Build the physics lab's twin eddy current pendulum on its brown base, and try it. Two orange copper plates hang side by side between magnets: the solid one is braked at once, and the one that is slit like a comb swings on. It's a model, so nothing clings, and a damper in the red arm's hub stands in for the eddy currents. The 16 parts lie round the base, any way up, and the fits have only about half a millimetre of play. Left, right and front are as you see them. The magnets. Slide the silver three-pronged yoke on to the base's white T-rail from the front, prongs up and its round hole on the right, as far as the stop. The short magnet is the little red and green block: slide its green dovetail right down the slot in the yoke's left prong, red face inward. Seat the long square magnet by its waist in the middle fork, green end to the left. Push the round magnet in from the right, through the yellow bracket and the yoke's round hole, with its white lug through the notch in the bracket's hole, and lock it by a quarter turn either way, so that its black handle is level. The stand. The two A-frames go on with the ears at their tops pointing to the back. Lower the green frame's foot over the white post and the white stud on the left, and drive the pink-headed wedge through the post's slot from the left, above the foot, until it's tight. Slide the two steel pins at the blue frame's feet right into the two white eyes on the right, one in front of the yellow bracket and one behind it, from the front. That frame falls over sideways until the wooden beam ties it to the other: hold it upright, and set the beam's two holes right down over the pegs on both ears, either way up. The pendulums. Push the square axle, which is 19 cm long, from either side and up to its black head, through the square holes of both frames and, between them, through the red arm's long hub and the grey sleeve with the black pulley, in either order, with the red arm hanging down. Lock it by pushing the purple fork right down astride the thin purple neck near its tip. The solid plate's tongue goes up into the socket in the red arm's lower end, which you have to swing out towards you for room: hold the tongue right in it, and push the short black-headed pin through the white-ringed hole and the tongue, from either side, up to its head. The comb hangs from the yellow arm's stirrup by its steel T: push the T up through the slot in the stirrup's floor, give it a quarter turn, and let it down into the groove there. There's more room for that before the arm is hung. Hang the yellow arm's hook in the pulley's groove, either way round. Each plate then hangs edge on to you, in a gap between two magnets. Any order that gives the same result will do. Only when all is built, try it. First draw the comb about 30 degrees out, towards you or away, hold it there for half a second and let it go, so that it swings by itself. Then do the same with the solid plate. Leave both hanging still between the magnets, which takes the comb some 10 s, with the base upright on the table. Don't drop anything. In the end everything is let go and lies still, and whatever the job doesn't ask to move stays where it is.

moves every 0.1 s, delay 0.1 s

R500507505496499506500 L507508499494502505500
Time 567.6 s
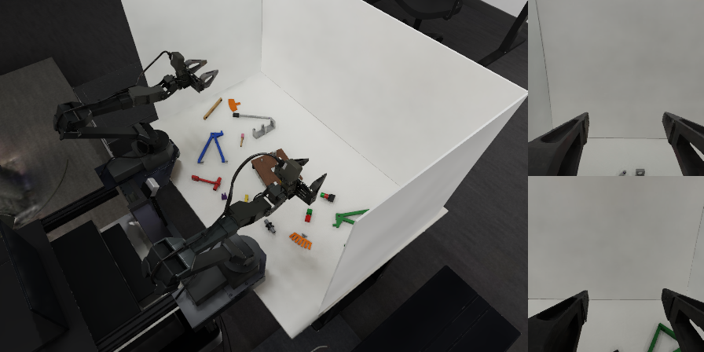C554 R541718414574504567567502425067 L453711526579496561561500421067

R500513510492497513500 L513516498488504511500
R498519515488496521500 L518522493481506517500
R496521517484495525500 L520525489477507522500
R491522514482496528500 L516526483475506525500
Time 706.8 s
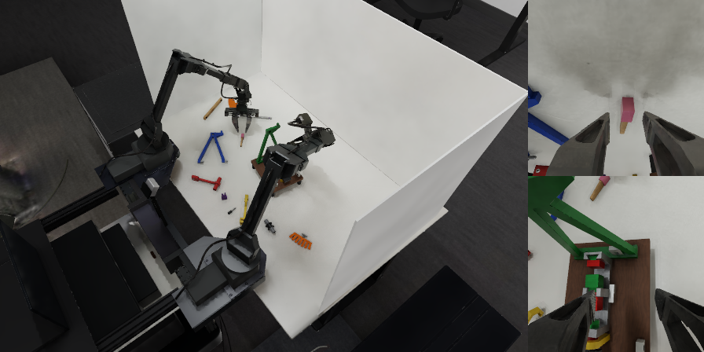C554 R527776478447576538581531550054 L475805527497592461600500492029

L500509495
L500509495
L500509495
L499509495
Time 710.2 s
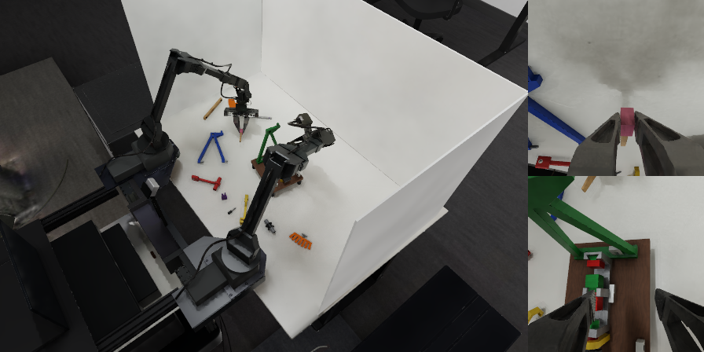C554 R527776478447576538581531550054 L475801524496592460600500491011

L501497501
L501498501
hold
hold
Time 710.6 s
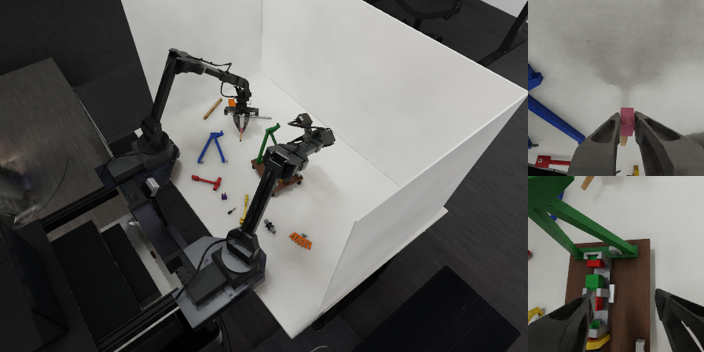C554 R527776478447576538581531550054 L475800524497592461600500491011

hold
L508498495500495500490
L516496490500491500490
L529493480500484500490
L538491474501479500490
L545490469501475499490
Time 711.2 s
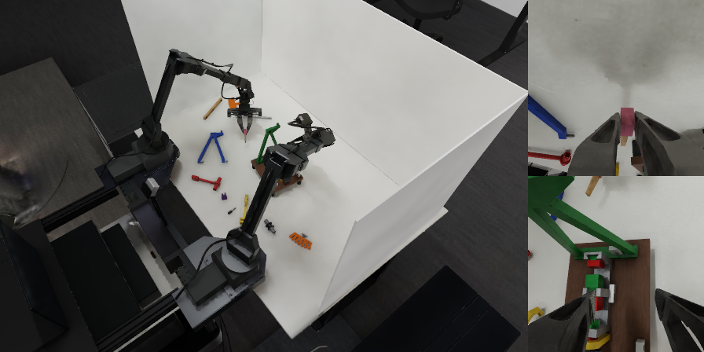C554 R527776478447576538581531550054 L481799520501592461600502507011

L549489467500473498490
L544489471500475498490
L537490475499479498490
L525495481499487498490
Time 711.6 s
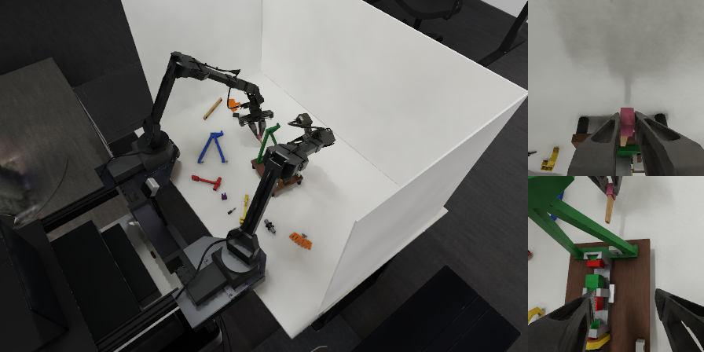C554 R527776478447576538581531550054 L496796509514592464593501538011

L517500483500494498490
L509501491
L504501495
L502501498
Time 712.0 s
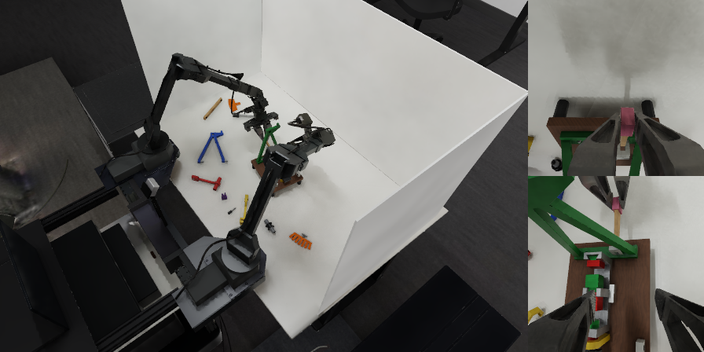C554 R527776478447576538581531550054 L502795505518592465589500545011

hold
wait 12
L500502497
L501502496
L502502495499500501490
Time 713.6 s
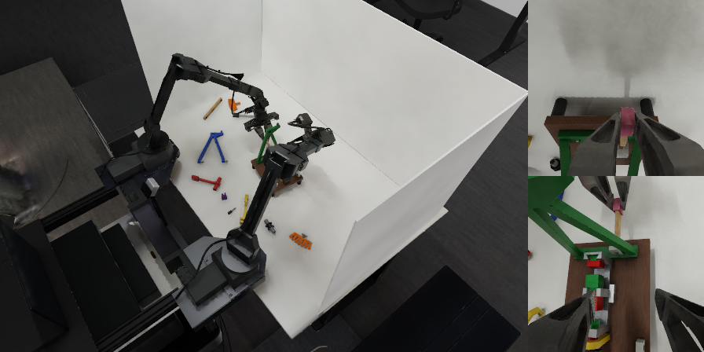C554 R527776478447576538581531550054 L503795504519592465589499546011

L501503495
L502503495
L502502495499499500490
L501501497
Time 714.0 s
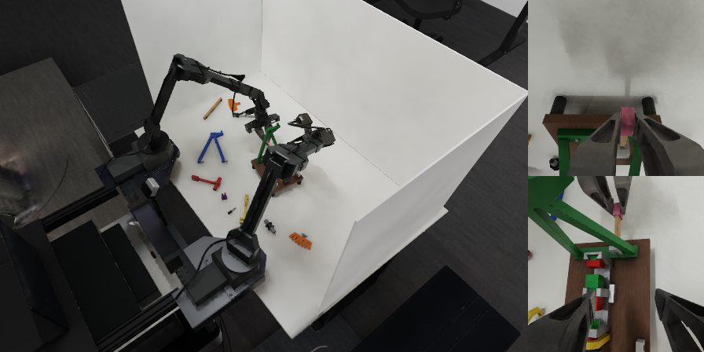C554 R527776478447576538581531550054 L503795503518592465589500546011

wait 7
L499502499
L499502499
L499501500
hold
hold
hold
hold
L499500499
hold
L500500498
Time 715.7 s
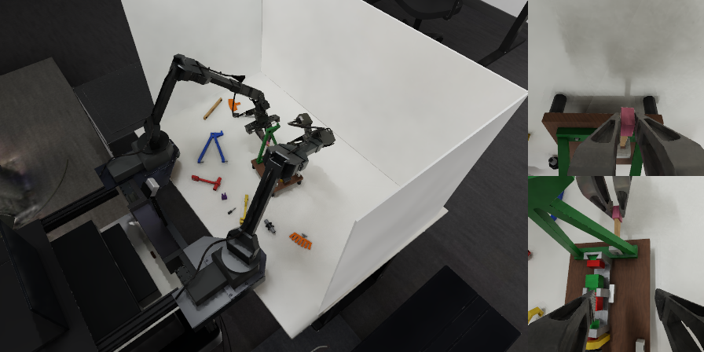C554 R527776478447576538581531550054 L503796502518592464589500546011

L502500497
L502500497
L503499496
L502499497
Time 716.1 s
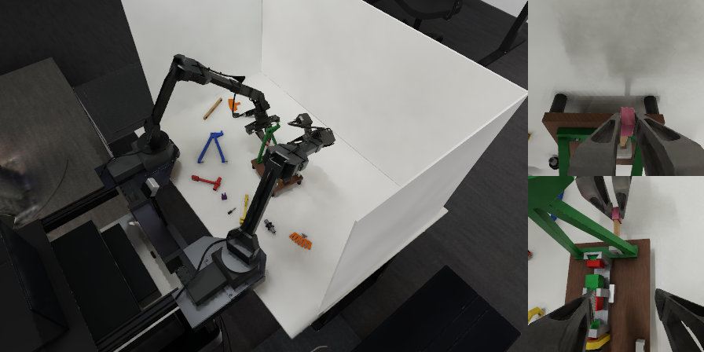C554 R527776478447576538581531550054 L504796501518592464589500546011

L502499497
L502499497
L502499497
L502499497
L502499497
L502499497
L502499498
L502499498
L502499498
L502499498
L502499498
L502499498
L502499498
L501499500
L500499502
L500499501
L500499501
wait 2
L500500501500501501490
L501499501501501501490
hold
L501500501501500499490
